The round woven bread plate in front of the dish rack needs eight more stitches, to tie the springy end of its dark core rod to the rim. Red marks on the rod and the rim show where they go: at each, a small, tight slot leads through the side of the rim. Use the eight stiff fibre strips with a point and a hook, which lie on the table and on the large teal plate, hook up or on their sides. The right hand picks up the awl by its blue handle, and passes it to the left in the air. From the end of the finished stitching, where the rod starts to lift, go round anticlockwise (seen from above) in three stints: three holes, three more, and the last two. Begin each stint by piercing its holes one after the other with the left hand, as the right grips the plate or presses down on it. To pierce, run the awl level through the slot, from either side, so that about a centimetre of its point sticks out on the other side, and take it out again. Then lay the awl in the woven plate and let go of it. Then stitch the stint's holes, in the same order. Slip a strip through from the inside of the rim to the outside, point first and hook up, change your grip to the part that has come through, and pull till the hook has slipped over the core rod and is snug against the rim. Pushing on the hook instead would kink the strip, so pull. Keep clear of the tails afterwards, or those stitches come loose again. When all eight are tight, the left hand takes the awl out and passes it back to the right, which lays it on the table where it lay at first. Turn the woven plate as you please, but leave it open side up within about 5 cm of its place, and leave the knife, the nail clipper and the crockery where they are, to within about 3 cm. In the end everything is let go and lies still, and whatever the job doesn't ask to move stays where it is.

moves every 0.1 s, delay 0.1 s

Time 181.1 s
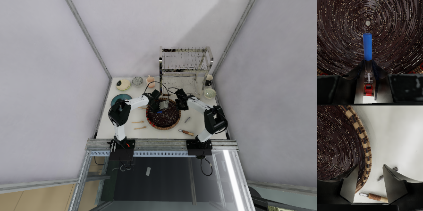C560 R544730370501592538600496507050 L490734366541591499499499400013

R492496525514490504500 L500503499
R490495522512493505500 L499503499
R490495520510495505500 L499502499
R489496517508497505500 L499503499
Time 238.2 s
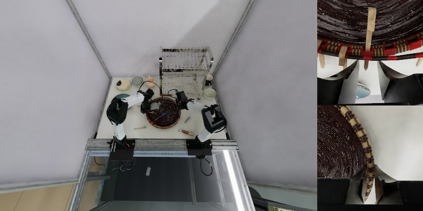C560 R541736378492585552598498518014 L462735369508600498496498400024

R504503496 L501499500500500500477
R504503495 L501499500500500500494
R504503496 L501499500500500500494
R504503496 L501499500500500500494
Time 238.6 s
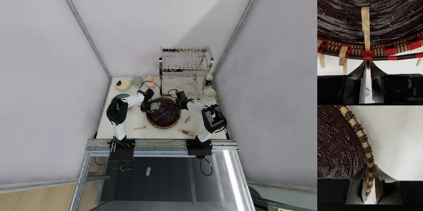C560 R541736378492585552598498518014 L462735369508600498496498400007

R504503496 L499499500500500498494
R504503496 L496499501500500496494
R504503495 L492500501500500493494
R504503496 L488500500500500491494
R504503496 L484500500501500491494
R504503496 L482500500501500493494
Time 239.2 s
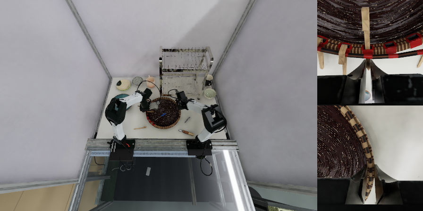C560 R541736378492585552598498518014 L460735370516599497497498400007

R504503496 L481500500501500494494
R504503496 L480500500501501495494
R504503495 L479500499501501496494
R504503495 L478500499501501497494
